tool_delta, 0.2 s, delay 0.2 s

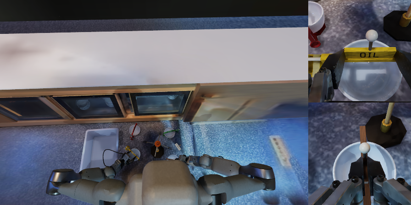R 185 1349 195, -68 72 14, 21 2 98, 6. L -174 1363 251, 53 59 61, 76 0 -66, 62. Camera 1508, 1 87 50, 100 -1 0

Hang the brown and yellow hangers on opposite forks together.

R547565455498502500494 L602490526479504515460
